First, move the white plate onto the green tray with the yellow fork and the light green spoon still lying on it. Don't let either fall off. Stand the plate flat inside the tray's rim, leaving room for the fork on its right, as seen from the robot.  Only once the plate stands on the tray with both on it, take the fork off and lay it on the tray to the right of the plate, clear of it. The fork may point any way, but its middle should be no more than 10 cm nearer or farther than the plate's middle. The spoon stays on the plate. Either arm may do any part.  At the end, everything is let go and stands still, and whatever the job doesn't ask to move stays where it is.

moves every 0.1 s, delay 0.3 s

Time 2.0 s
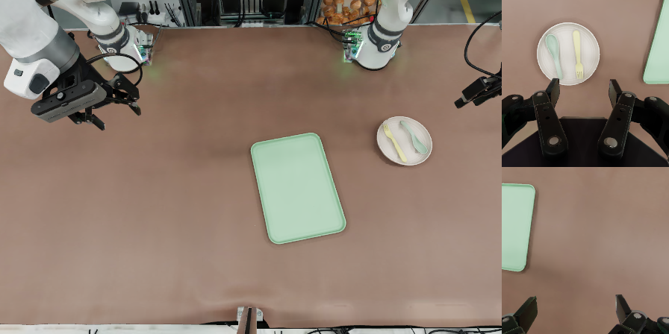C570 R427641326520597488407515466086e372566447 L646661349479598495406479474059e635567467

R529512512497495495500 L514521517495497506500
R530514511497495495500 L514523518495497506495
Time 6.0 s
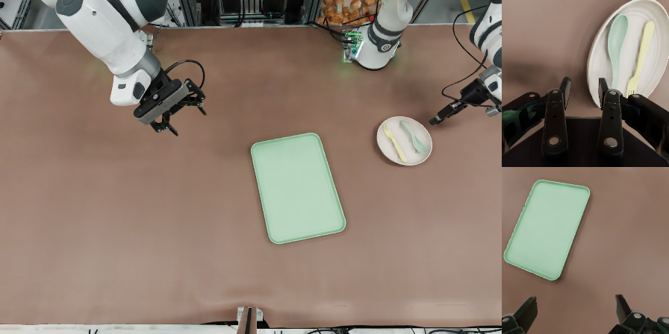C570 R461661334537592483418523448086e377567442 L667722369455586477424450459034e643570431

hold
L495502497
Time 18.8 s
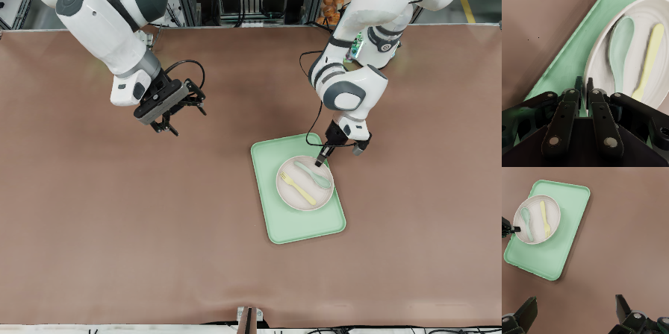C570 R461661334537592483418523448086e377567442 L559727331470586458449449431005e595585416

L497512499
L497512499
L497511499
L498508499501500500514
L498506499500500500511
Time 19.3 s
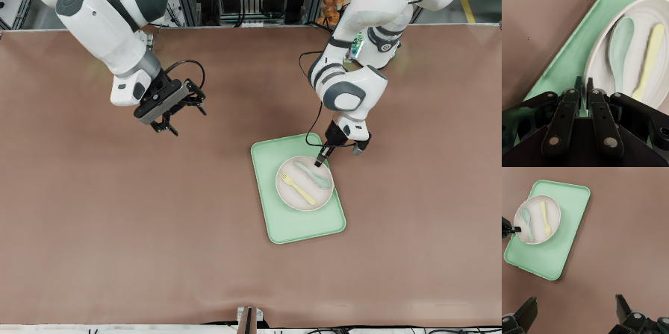C570 R461661334537592483418523448086e377567442 L559727331470586458450448431005e595585416

L498505500500500500511
L499506500
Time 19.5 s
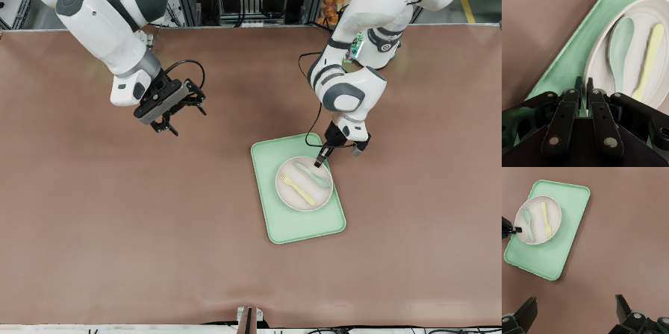C570 R461661334537592483418523448086e377567442 L559728330470586458449449431005e594585415

L499506501
L499507501
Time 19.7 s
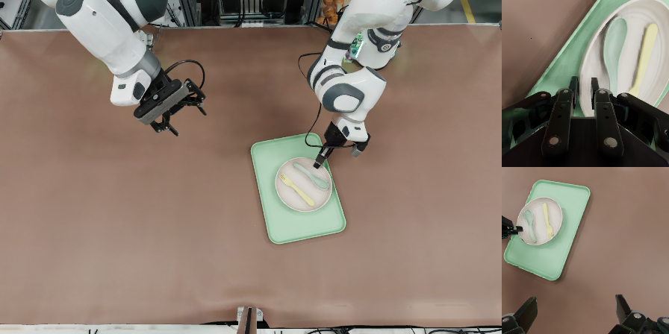C570 R461661334537592483418523448086e377567442 L559728330470586458449448431016e594586415

L499507501
L499507501
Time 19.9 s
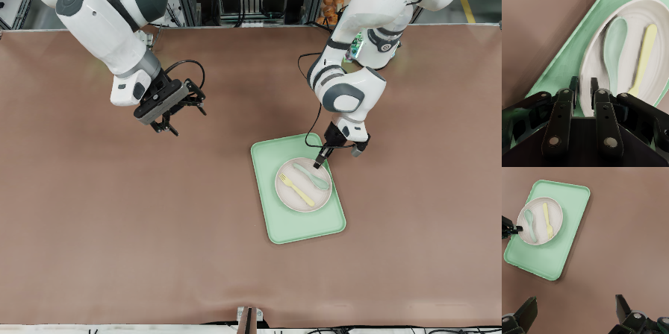C570 R461661334537592483418523448086e377567442 L559728330470586458450448431016e594586415

L499507501
L499507501
L502499505
L504492508
L508479513501500499509
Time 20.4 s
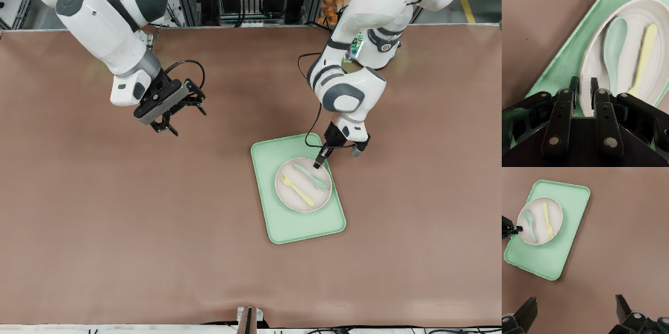C570 R461661334537592483418523448086e377567442 L559729330470586458450448431016e594586415

L513467519501500499509
L511457519503501498515
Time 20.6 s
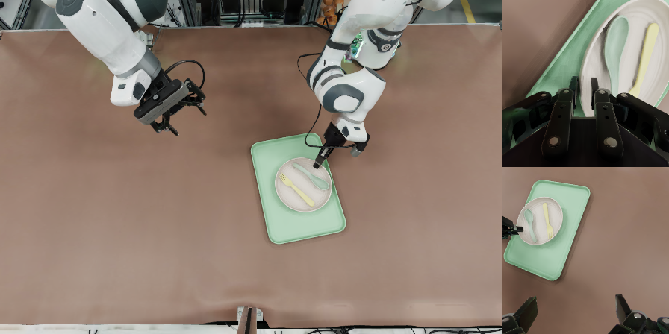C570 R461661334537592483418523448086e377567442 L559729330470586458450448431016e594586415

L509459517503501499507
L509463514504500499506
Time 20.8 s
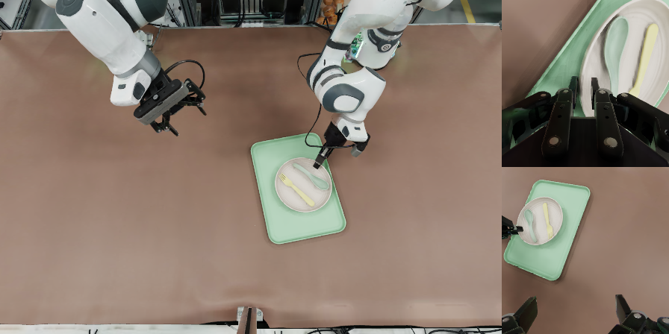C570 R461661334537592483418523448086e377567442 L559729330470586458450448431016e594586415

L509467510
L508475509503500499500
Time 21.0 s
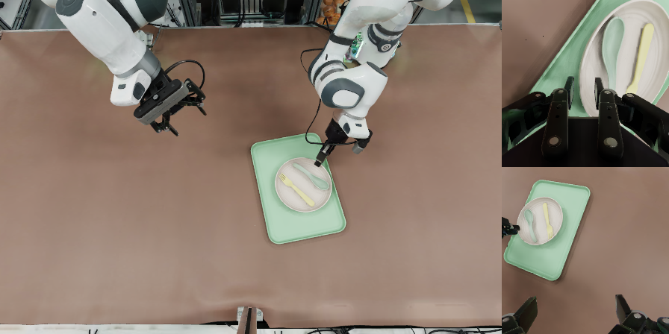C570 R461661334537592483418523448086e377567442 L560725331472587459448450431025e596584417

L505478501
L502481498502501498500
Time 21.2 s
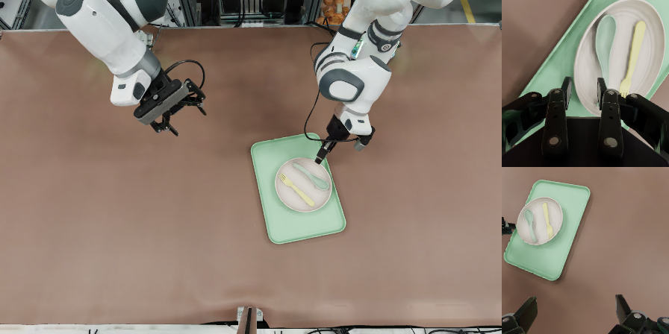C570 R461661334537592483418523448086e377567442 L560720332472587460447451430031e601581418

L498485503505501496500e499487528
L490484502507502496500e492489530
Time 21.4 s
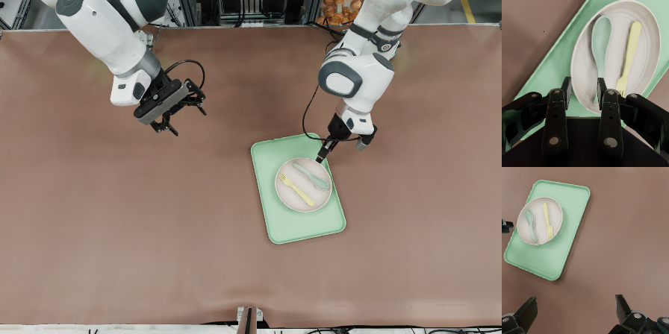C570 R461661334537592483418523448086e377567442 L560717332472588462447453430031e606579418

L490484505508501494500
L491483505506501496500
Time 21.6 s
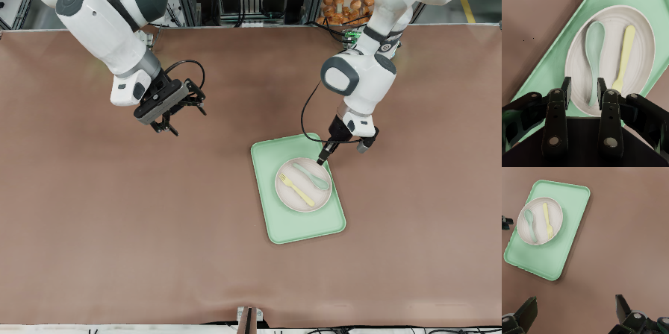C570 R461661334537592483418523448086e377567442 L560715329473589463446454430031e607578419

L486481497508501494500
L480480487511503493500
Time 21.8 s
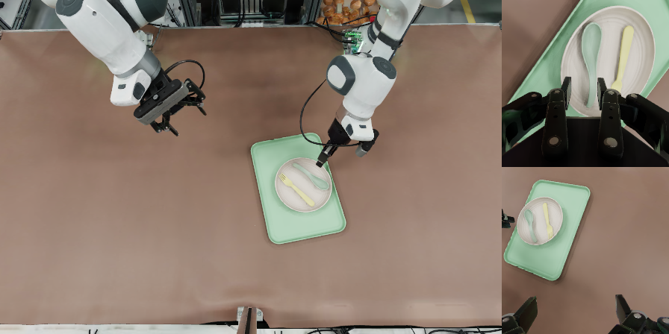C570 R461661334537592483418523448086e377567442 L559715328475591466443458429031e604577421

L482482483510502493500
L479481473509502492500
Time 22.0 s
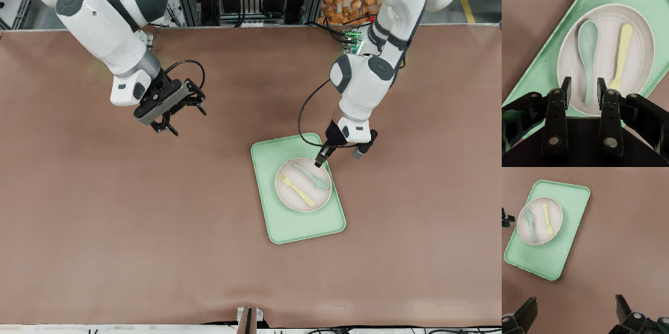C570 R461661334537592483418523448086e377567442 L557713327478593469441462428031e602577425

L477486468510502489500
L481493473508501490500
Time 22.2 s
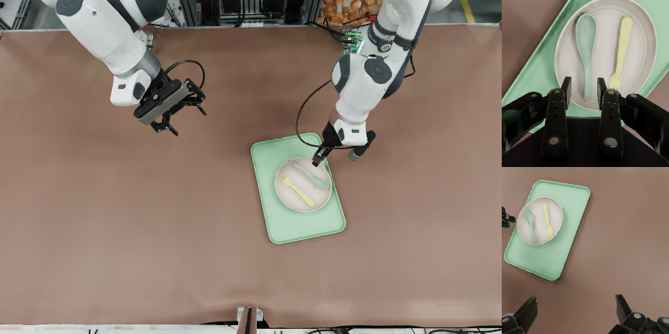C570 R461661334537592483418523448086e377567442 L555710327480595476439468428031e602577426

L479494468508502489500
L480495468508502488500
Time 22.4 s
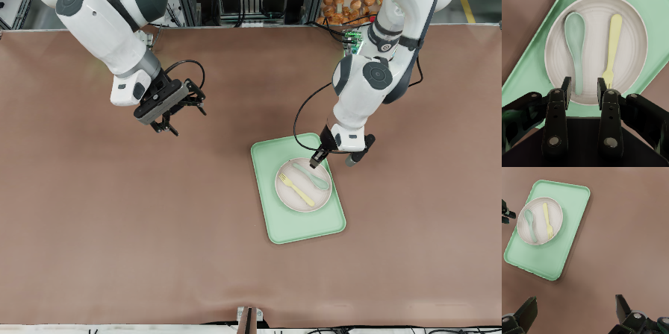C570 R461661334537592483418523448086e377567442 L552706324481596481436474428031e601577425

L483495470508501488500
L486501470507500489505
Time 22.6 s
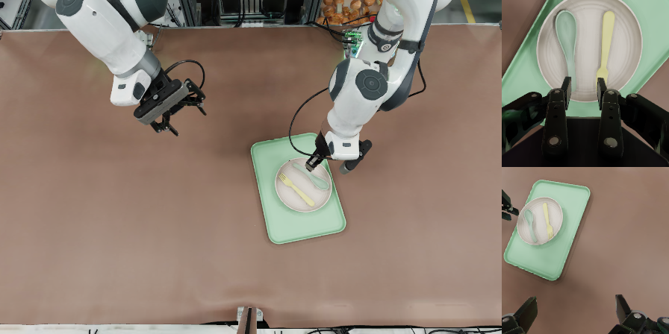C570 R461661334537592483418523448086e377567442 L548704320484598487434480428031e598579423

L490508472505500490505
L494513476504500491505
